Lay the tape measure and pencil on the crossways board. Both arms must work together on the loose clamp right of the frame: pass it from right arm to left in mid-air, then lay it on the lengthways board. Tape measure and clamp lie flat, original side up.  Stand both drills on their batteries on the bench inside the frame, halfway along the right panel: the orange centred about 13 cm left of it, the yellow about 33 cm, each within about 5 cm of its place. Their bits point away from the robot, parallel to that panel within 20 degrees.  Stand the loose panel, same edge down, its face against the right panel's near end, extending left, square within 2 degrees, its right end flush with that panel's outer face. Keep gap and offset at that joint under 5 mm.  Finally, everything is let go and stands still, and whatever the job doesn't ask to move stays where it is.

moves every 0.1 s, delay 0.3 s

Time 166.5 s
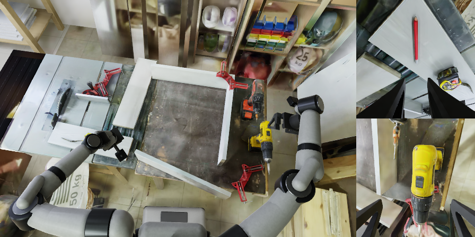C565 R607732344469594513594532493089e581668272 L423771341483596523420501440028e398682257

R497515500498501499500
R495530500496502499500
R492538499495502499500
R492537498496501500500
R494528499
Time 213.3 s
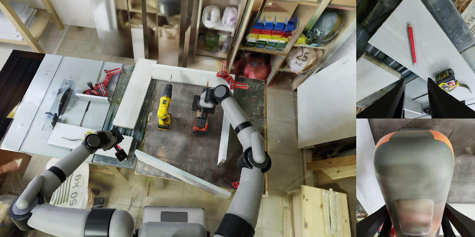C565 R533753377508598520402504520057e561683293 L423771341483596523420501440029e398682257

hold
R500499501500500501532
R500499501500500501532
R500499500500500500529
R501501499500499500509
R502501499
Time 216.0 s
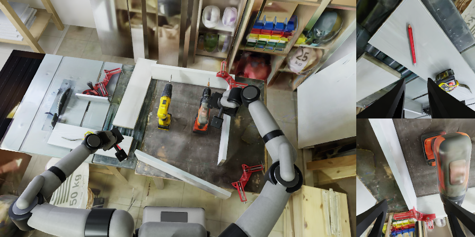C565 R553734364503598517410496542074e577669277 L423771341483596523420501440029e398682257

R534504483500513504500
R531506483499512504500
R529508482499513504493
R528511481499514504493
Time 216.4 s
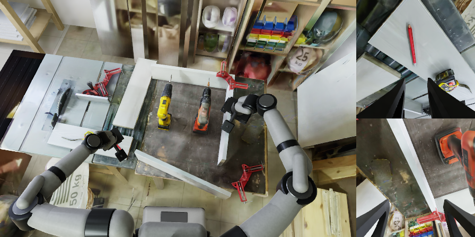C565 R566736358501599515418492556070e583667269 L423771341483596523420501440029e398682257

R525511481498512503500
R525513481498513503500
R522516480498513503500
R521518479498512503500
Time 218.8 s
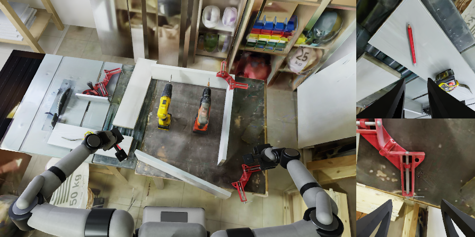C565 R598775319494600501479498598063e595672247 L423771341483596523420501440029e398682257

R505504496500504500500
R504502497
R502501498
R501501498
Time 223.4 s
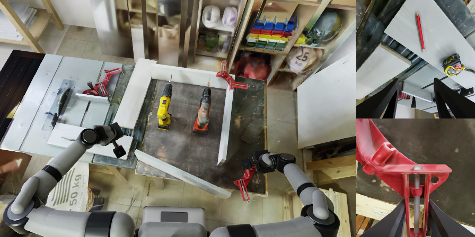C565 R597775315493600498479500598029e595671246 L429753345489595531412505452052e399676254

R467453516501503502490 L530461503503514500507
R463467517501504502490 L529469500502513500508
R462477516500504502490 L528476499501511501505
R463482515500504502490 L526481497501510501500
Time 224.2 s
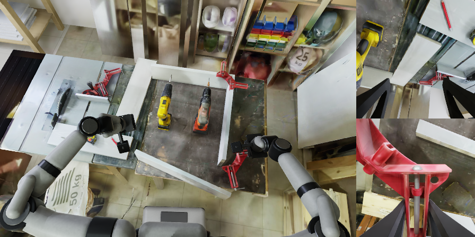C565 R577751324491600499486500599029e592663243 L446732345499593537402507480068e401671255

R469484511 L523487497501508501500
R472487509500502502490 L523489496500508501500
R470486511499505502490 L528488494500510501500
R464483515500505501490 L534484494501513502500
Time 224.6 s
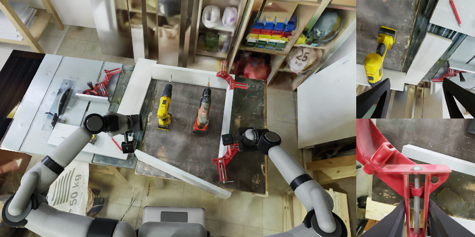C565 R566746329490599499492501600029e590662248 L456727344502593537400505492068e402671258

R470486511 L523489496501509502500
R472488510500503501490 L525490495500509501500
R469488512499506501490 L528488494500510501500
R463485516500506501490 L535484493500512501500
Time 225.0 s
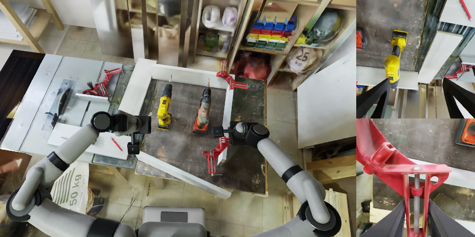C565 R557742334490599499498501600029e587661253 L465723342505593537400504504068e404670262

R472488512 L524488496501509501500
R475490512501504501490 L523490496501509502500
R473489515501506500490 L526488495500510502500
R466486520501507500490 L533485493500512502500
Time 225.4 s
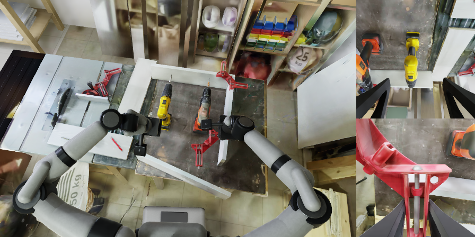C565 R546739338489599498504502600029e583661261 L476719339509593536402503518068e407670267

R471491511500503501490 L524488496501508501500
R473493512501504501490 L511494498501504500500
R472493515500507500490 L502498500
R468490519501507499490
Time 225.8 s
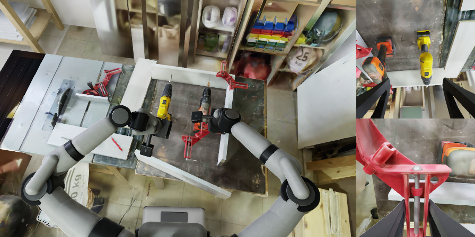C565 R536735344490600500511501599029e577660268 L485715336511593534405500530068e410669271

R470492511501503500490
R476495508500504501490
R481495509500505501490
R484494511501505500490
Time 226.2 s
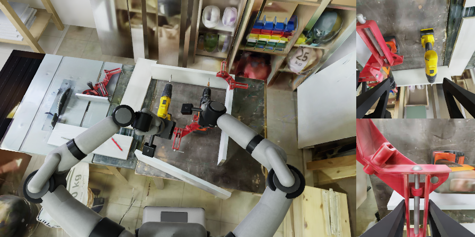C565 R526733349492600501520500598029e570661275 L486714336511593535405500531068e411669272

R483495507
R485496506500502500490
R490496505
R492496504500502501490
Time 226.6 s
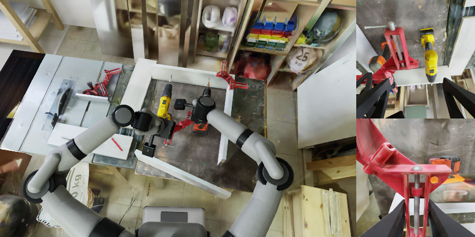C565 R520732353493600502526500597029e565662280 L486714336511593535405500531068e411669272

R491496504
R492496504500502501490
R492496503
R494496502500501500490
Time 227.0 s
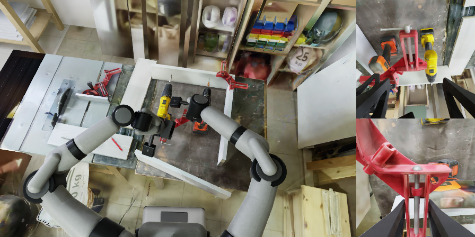C565 R518732355493600502528500596029e562662282 L486714336511593535405500531068e411669272

R496496502
R499497501
R499496501
R500496500
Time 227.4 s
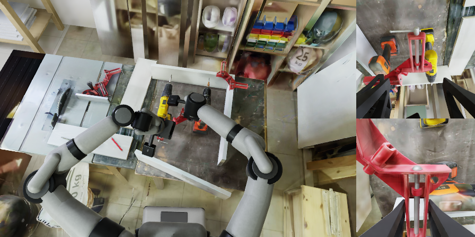C565 R516732356493600502529500596029e560663283 L486714336511593535405500531068e411669272

R500496501
R500497501
R500497501
hold
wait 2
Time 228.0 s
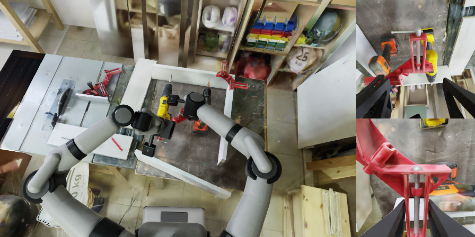C565 R515731356493600502529500596029e559663283 L486714336511593535405500531068e411669272

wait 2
L499515502
L499526504
L499530502
L502525501
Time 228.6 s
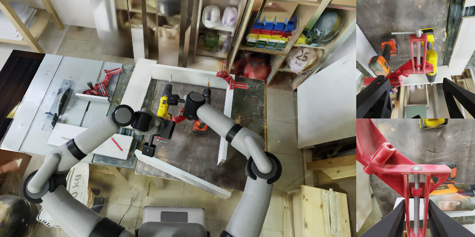C565 R515731356493600502529500596029e559662283 L485715337511593536405499531068e411670272

L502520501
L503518501
L503515500
L503512500
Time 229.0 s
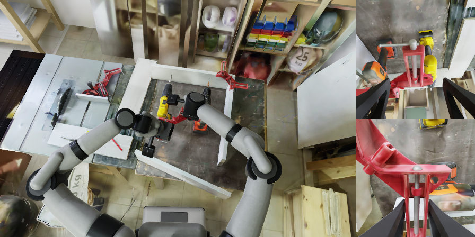C565 R515731356493600502529500596029e559662283 L484724339511593536405499531068e410675274

L504510499
L504510499
L504511499
L504511500
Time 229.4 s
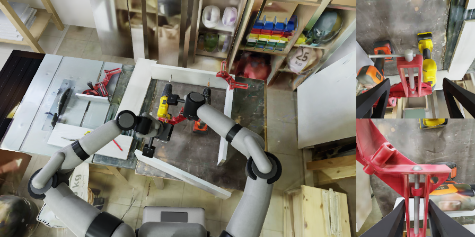C565 R515731356493600502529500596029e559662283 L484728339510593535405499531068e409677275

L505509499
L504505498499500500460
L504503498499500500460
L503502499499500500460
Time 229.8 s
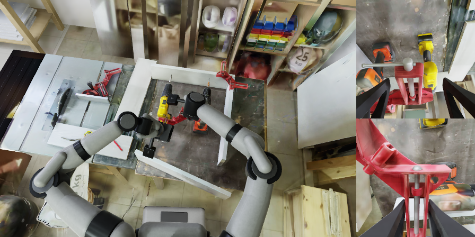C565 R515731356493600502529500596029e559662283 L484731340510593535405499531068e409679275

L502502499500500500466
L501502499500500500472
L501502499500500500472
L500501500500500500472
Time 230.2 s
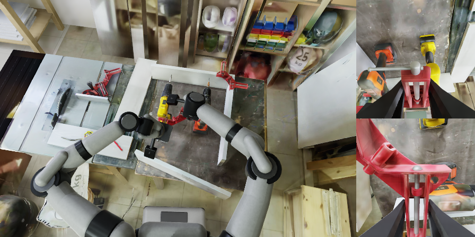C565 R515731356493600502529500596029e559662283 L485731339511593534405500531029e410679276

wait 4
R500501499500500500526
R499501499500500500526
R499501500500500500524
R500501499500500500506 L501497501
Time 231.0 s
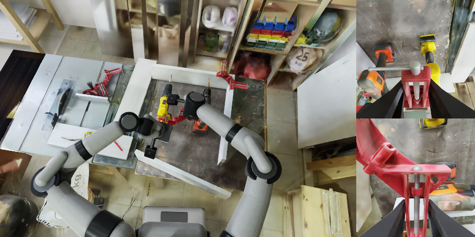C565 R515731356493600502529500596030e559662283 L485731339511593535405500531029e410679276

L501495501
L501495501
L502497501
R501486499500500500510 L501498500
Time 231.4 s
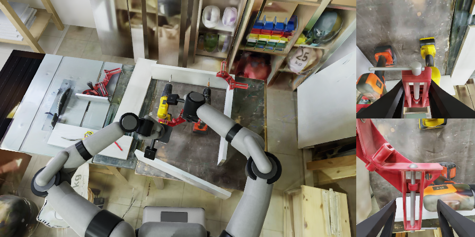C565 R515730356493600503529499596053e559662283 L485733339511594533405500531029e410680276

R501471499500500500510
R502465500501501500506
R505465503502501500511 L492501513501495500490
R505467502500500500510 L482503524501490500490
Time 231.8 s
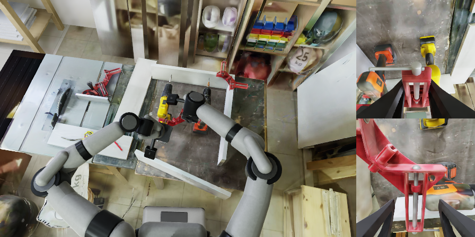C565 R514726355493600501529501596062e559660282 L485732339511593534405500531029e410679276

R506465503500500500506 L475505532502486500490
R504476503 L484506520501491500490
R501490501 L487506518500492500490
L483505525501490500490
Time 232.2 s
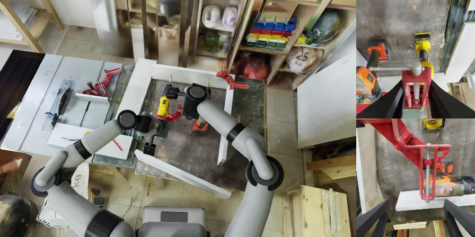C565 R516713355493600502530501595071e557655279 L480732347507593537402499521029e410680276

L477505532502487500490
L484505519501491500490
L487505518501492500490
L484504524502490500490
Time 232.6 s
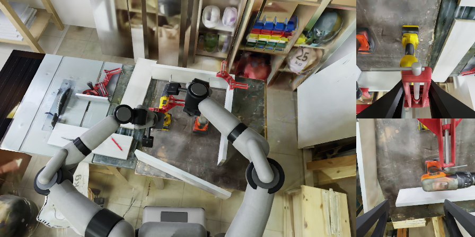C565 R516710355493600503530500595071e556653277 L473734356502592539400499508029e410682278

L477505532502487500490
L484506519501492500490
L487507518501492499490
L484507523501490499490
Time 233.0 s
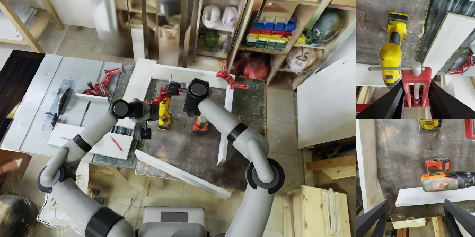C565 R516710355493600503530500596071e556653277 L465735366495591541400498493029e412684280

L477508530501487500490
Re496497498 L476514526500487500490
Re496497498 L478518523499487499490
L480519519499489499490
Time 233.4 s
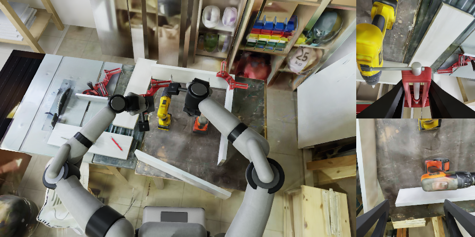C565 R516710356493600503530500596071e556653277 L458737376490590542402499479029e414687284

R496500500 L480523516499489499490
L480527513498489499490
L480530511497489498490
L481532510497490498490
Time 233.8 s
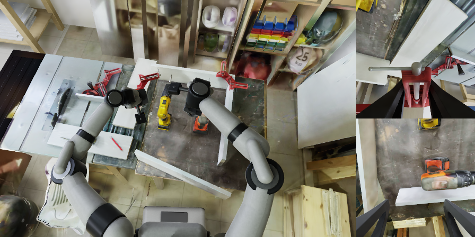C565 R517710356493600503530500595071e556653277 L451743383485591539406499465029e417691287

L482533509497491498490
L486533508497492498490
L491535505498494499490
L496537503499496499490
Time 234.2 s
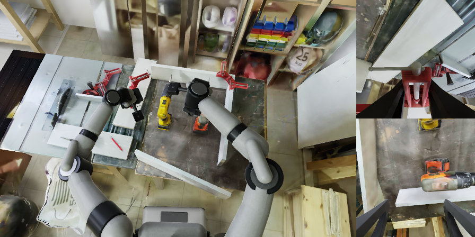C565 R516710356492600503530500596071e555653277 L442755387481592533412499452029e419697289

L498533502
L501534501
L500536501
L502533500
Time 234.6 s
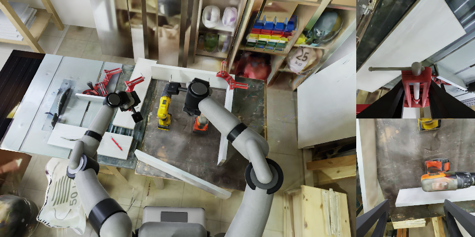C565 R516710356492600503530500596071e555653277 L439769389480593530415499447029e423703292

L502532498
L501527500
L502523501
L503520500
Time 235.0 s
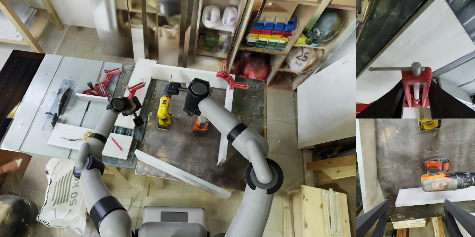C565 R516710356492600503530500596071e555653277 L438782389480593530416499446029e426709293

L502515500
Re497497497 L501512500
Re496497497 L501510501
L501510501
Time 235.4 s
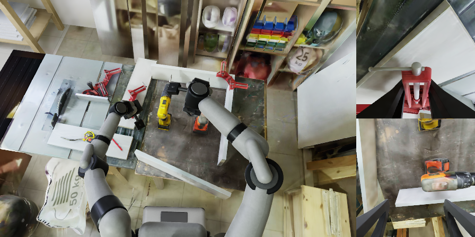C565 R516710356492600503530500596071e555653277 L439788389480593530415499447029e428711294

L501509500
L501509500
L501509500
L502508500
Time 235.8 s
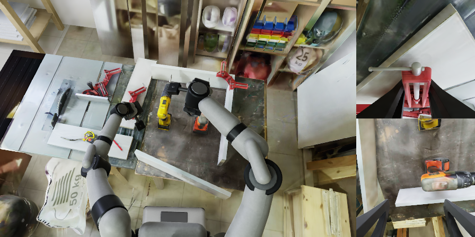C565 R516710356493600503530500595071e554652276 L438791389480593530416499446029e429713294

L501507499500500500524
L501506498499500500524
L500505498499500500522
L501506497499500500505
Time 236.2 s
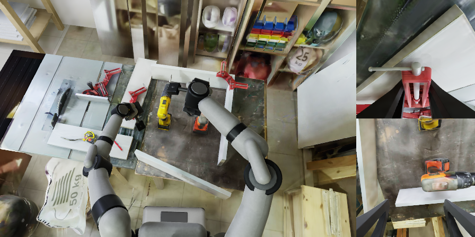C565 R516710356492600503529500596071e554652276 L439792390480593531416500446038e430714295

L501505497
L501505496
L499504497
L500504498
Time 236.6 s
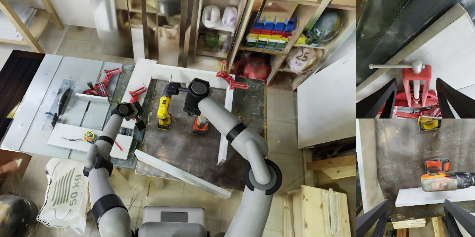C565 R516710356492600503530500596071e554652276 L439792390480593531416499446051e430714295

L500503498
L500502498
hold
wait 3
L500476500
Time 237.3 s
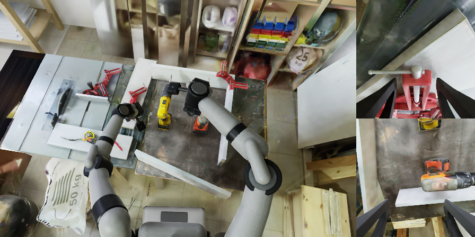C565 R516710356492600503530500596071e554652276 L439793389480593530416499446051e429713294

L500452500
L500438499501498500500
L500436497501497499500
L507459484497495497500
L511477475495492496500
L515485471495491496500
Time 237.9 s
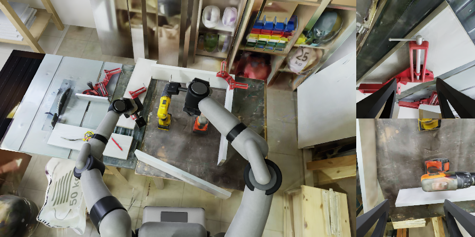C565 R516710356492600503530500596071e554652276 L442773388482594529416501445051e423707291

L509489482497495498500
L508488483497495497506
L512485477496492496506
L517482472495492495500
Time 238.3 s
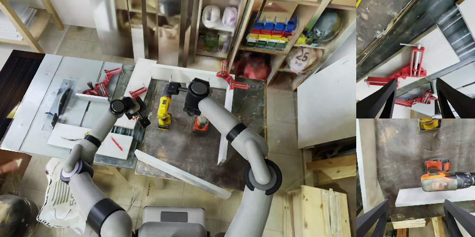C565 R516710356492600503530500596071e554652276 L448766378485596522422502438051e416701287

L511486483497494497500
L509488483498494498500e495483493
L515489476497493497500e495480491
L521484472497494496500
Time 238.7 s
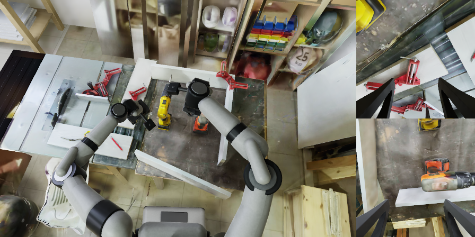C565 R516710356492600503530500596071e554652276 L454761369490598515429503430056e413697283

L513484486499496497500
L511489484498496498500
L515493477497494497500
L523492470496494496500e499484493
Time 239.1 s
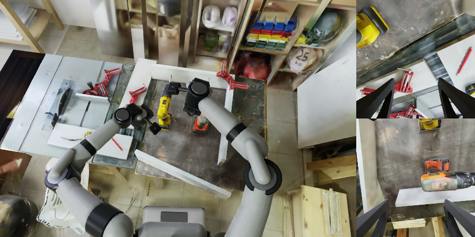C565 R516710356492600503530500596071e554652276 L460757360494599510435504424056e411692281

L514491483499496498500e501484496
L513490486500497499500
L519492481500496498500
L526495472498497497500
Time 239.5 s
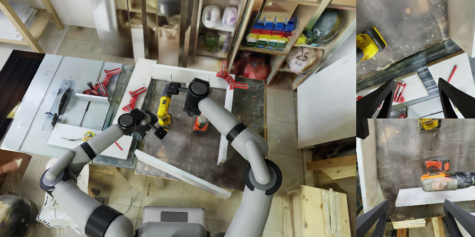C565 R516710356492600503530500596071e554652276 L467756349497600503441501419056e410688278

L517497483499498498500
L516497485500498499500
L520498480500497499500e505490500
L528498472499498498500e506490501
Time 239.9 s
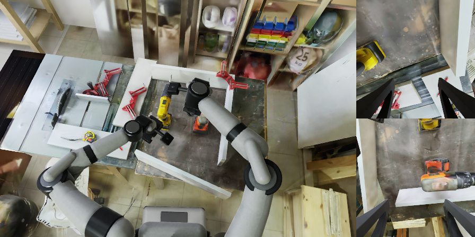C565 R516710356492600503530500596071e554652276 L474754341500600501445501417056e410685277

L520495485
L520496486501499498500
L523499479500498498500
L529500471499498498500
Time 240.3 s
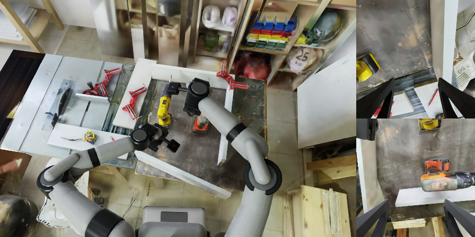C565 R516710356492600503530500596071e554652276 L481754332501600500449500414056e411684278

L522498482
L520498483500499498500
L523499479500498498500
L528500474499499498500e514497511
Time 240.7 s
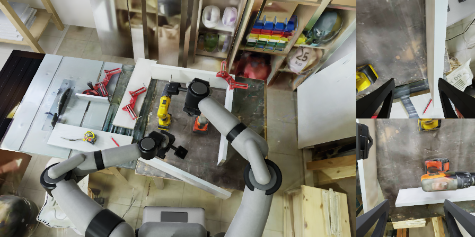C565 R516710356492600503530500596071e554652276 L489754323503600499452500412056e413684280

L522499481e513494509
L517497487501499499500
L516498488
L516500486499500499500
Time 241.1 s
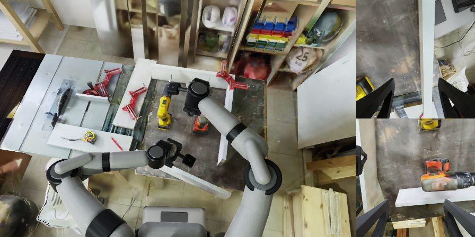C565 R516710356492600503530500596071e554652276 L497755314505600496455499411056e417684283

L513499489
L510499492
L509500493500500499500e507495503
L508500493e506494503
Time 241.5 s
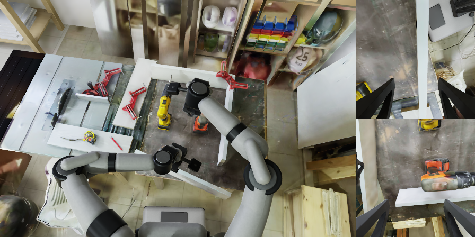C565 R516710356492600503530500596071e554652276 L501754310506600497457500410056e420684285

L507498496
L507498498502499499500
L508499497
L506499497
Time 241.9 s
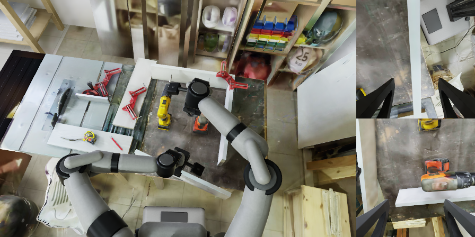C565 R516710356492600503530500596071e554652276 L504755307507600496458499409056e422684287

L504499498e503494500
L502499500e502494499
L502498502
L502498504
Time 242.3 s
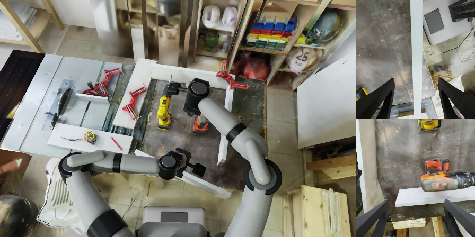C565 R516710356492600503530500596071e554652276 L505755305507600496459500409056e423684287

L502498503
L502499502
hold
hold
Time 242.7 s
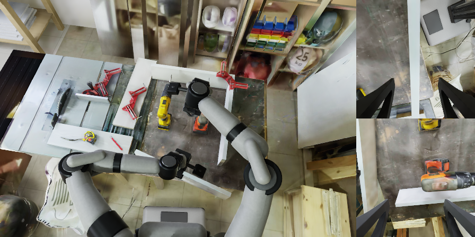C565 R516710356492600503530500596071e554652276 L505755305507600496459499409056e424683287

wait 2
L502515499501500502500
L504529499502500505500
L504536495501500507500
L504532497501500504500
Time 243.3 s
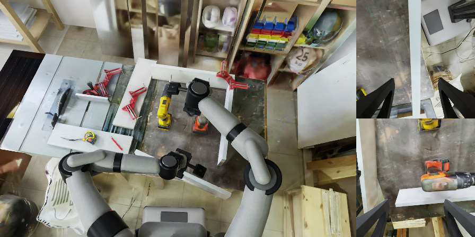C565 R516710356492600503530500596071e554652276 L506756306507600498458501409056e425684288

L503526499
L499523498
L499519498
L500516498e504505502
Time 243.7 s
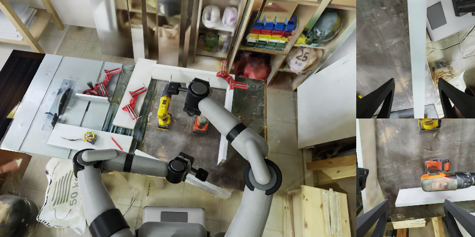C565 R516710356492600503530500596071e554652276 L507768305501600500457500410056e431689292

L500513499e504503502
L499508497
L500506498
L500508498
